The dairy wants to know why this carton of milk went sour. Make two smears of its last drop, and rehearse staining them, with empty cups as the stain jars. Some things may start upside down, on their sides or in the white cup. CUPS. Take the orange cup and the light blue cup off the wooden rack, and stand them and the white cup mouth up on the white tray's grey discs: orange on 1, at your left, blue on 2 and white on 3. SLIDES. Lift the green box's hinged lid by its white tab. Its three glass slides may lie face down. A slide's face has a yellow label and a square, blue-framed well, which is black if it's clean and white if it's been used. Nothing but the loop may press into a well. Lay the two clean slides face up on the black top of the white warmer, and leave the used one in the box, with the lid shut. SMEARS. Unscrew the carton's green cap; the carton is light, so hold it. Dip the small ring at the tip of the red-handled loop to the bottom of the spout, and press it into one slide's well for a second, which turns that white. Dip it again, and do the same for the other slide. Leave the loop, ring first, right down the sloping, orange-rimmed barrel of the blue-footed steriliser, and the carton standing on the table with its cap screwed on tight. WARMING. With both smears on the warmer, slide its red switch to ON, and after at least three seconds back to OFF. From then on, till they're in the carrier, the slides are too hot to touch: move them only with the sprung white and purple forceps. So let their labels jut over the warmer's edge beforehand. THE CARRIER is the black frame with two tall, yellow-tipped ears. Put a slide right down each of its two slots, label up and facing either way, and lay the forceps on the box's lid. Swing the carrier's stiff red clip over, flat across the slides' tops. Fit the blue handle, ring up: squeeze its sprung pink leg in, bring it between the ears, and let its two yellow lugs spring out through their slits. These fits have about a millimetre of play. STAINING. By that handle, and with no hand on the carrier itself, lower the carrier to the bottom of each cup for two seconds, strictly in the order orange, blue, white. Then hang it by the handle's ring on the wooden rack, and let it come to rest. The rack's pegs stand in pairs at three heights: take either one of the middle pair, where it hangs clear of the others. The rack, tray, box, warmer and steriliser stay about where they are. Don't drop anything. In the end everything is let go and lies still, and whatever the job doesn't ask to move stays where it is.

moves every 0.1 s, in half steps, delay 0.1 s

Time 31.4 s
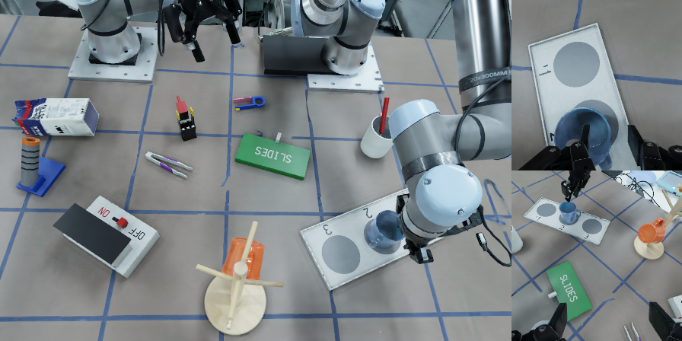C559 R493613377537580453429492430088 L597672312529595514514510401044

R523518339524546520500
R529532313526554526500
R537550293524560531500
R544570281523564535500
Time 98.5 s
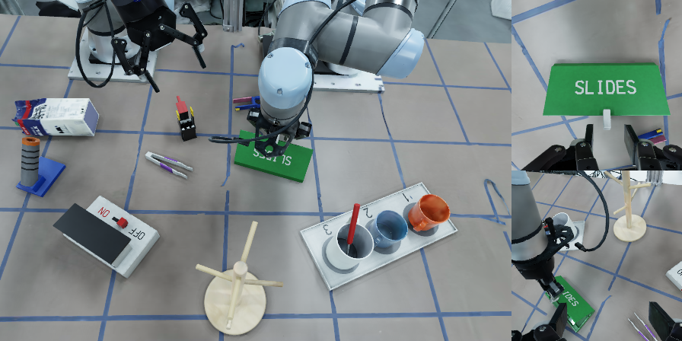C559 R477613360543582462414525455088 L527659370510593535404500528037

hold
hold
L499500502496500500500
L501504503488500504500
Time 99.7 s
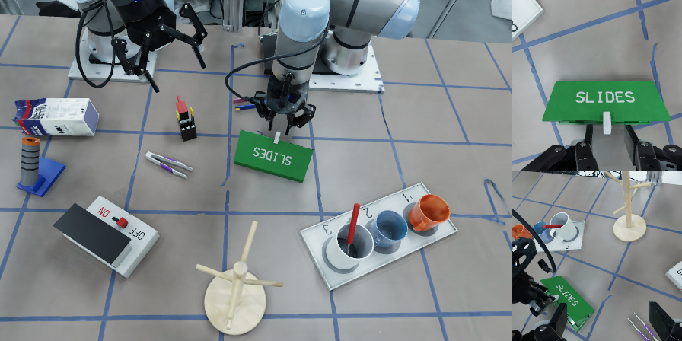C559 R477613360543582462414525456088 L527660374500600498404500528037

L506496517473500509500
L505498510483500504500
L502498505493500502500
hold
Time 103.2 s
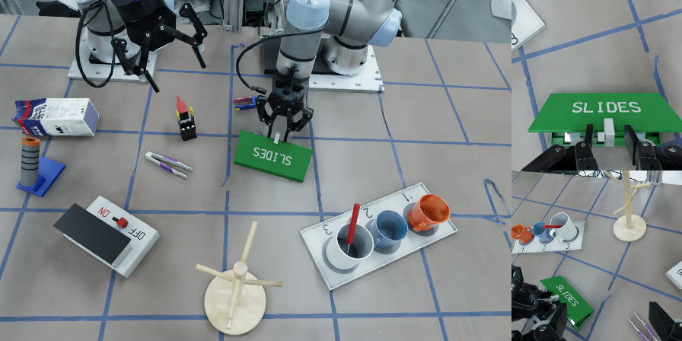C559 R477613360543582462414525455088 L528670374494597476404500528037

hold
hold
hold
L500500500497500501464
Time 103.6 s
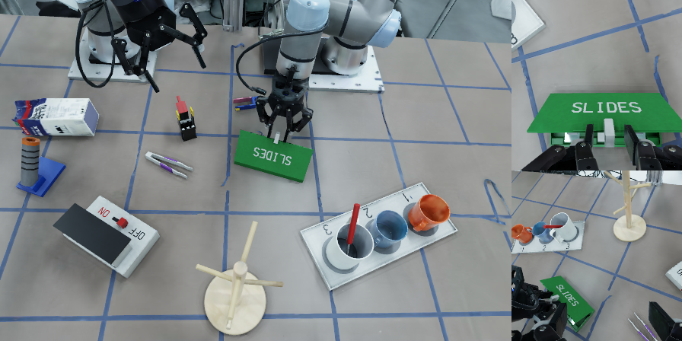C559 R477613360543582462414525455088 L528670375494597476404500528037

L500500500497500501464
L500500500497500501464
hold
L500498500500500500475
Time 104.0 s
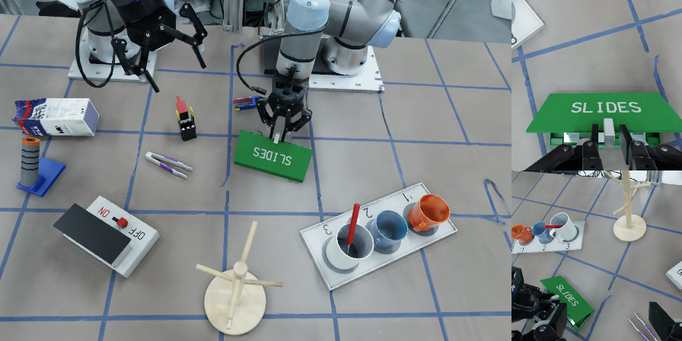C559 R477613360543582462414525455088 L528670375493597475404500528018

L501498498500500500489
L501498498500500500489
L501498498500500500489
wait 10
L498498495510500497490
L496494488517500494490
L493492480530500490490
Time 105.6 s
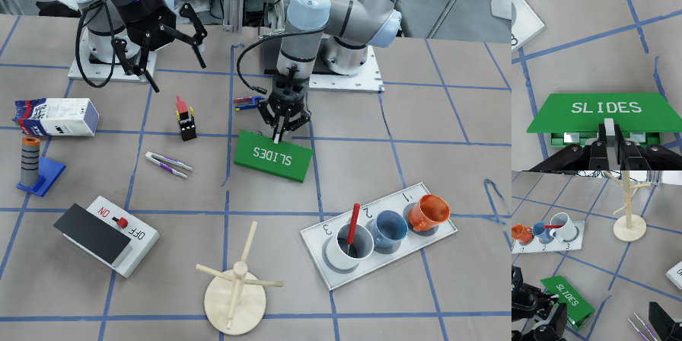C559 R477613360543582462414525455088 L528670374493597477404500528011

L491488473539500488490
L491488473539500489490
L491488468542500486490
L490490466544500487490
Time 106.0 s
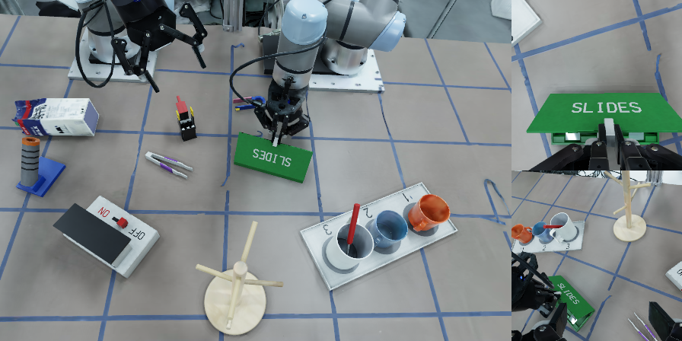C559 R477613360543582462414525455088 L527669371497599489404500528011

L491492468541500488490
L491492468544500487490
L491494468541500488490
L491496468541500488490
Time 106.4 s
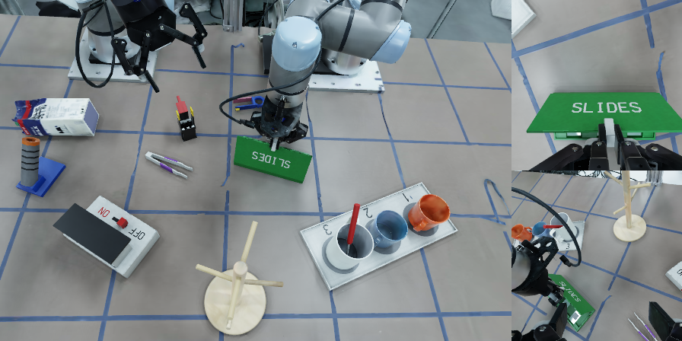C559 R477613360543582462414525455088 L526668367502600507404500528011

L492498476534500490490
L492500476532500491490
L494500478529500492490
L494502478527500491490
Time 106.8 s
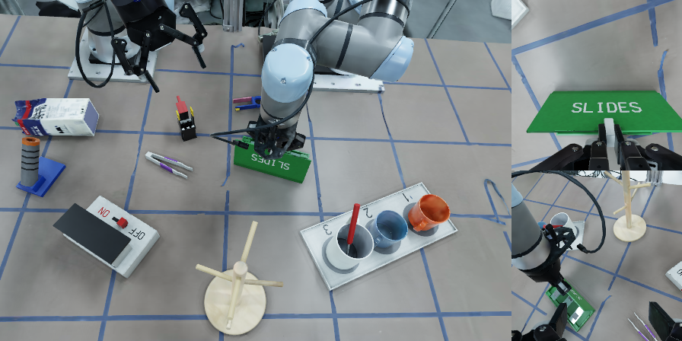C559 R477613360543582462414525455088 L525667364507597522404500528011

L495502481527500491490
L495502481524500492490
L497502486519500495490
L496502488517500494490
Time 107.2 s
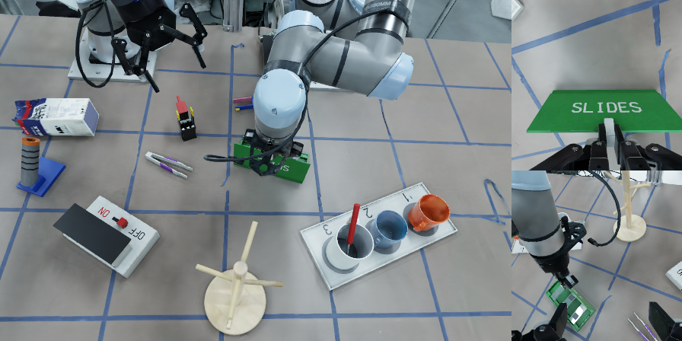C559 R477613360543582462414525455088 L524667361510594532404500528011

L496502488517500496490
L496504488517500496490
L498504488515500495490
L497504490515500495490
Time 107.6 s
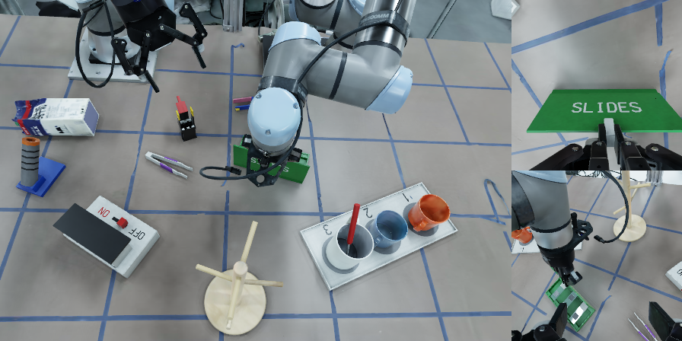C559 R477613360543582462414525455088 L523667359511591539404500528011

L497504490515500495490
L499504491512500496490
L498504493512500496490
L498504493510500495490
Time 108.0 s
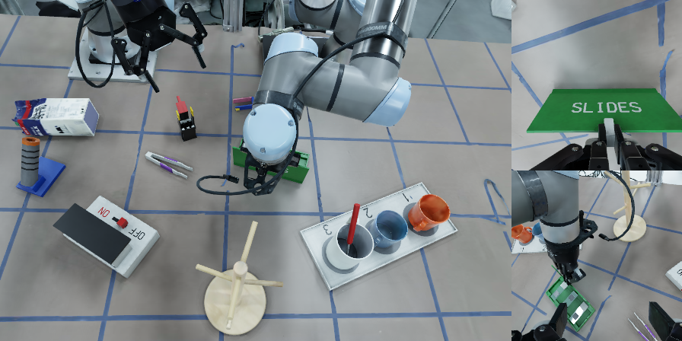C559 R477613360543582462414525455088 L523668358513589544404500528011

L498504493510500497490
L500502496508500497490
L500502496508500497490
L500504496508500497490
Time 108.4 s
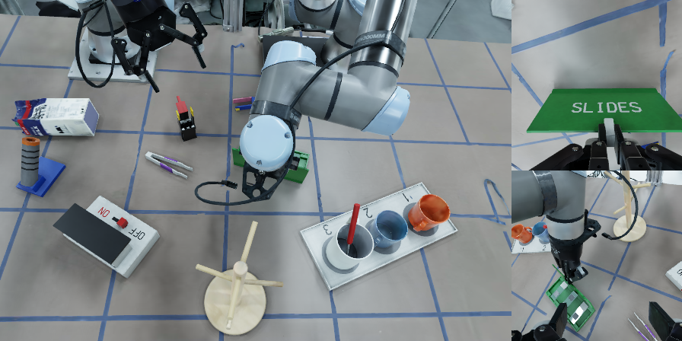C559 R477613360543582462414525455088 L523668357514587547404500528011

L500504496508500497490
L498504495510500497490
L498504493510500497490
L498504493510500497490
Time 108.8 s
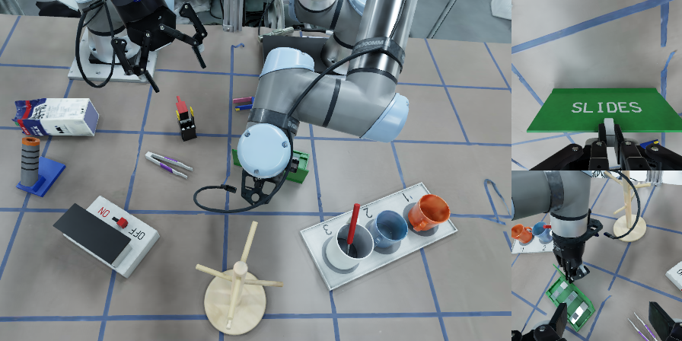C559 R477613360543582462414525455088 L522668357515585550404500528011

L498504495510500497490
L500504496507500498490
hold
hold
